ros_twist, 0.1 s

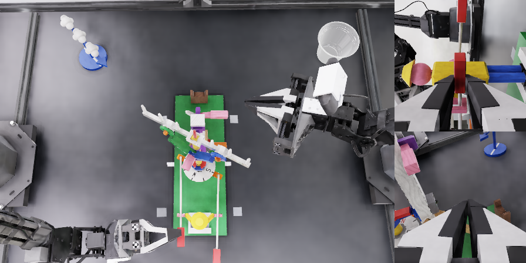R 76 -102 190, 31 93 -19, 92 -34 -17, 0. L -145 44 90, 8 -100 0, -1 0 -100, 9. Camera -156 -7 800, 29 1 -96, -1 -100 -1

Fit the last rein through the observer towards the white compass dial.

right_twist: {linear: {x: -0.065, y: 0.017, z: 0.075}, angular: {x: 0.38, y: -0.50, z: 0.36}}
right_gripper: {position: 0.000}
left_twist: {linear: {x: 0.000, y: 0.000, z: 0.000}, angular: {x: 0.00, y: 0.00, z: 0.00}}
left_gripper: {position: 0.000}
